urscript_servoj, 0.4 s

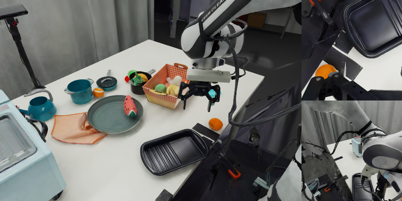R joints -9 -4 -26 -146 10 131 24, 340 -201 132, -8 24 -97, 91 40 2, 88. Camera 182 399 642, 41 -68 -61, -86 -51 0
servoj([-0.1542, -0.0666, -0.4553, -2.5440, 0.1681, 2.2788, 0.4270])
rq_move(1)

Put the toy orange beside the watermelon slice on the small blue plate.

servoj([-0.2305, -0.1398, -0.5016, -2.6509, -0.0143, 2.4097, 0.3274])
rq_move(3)
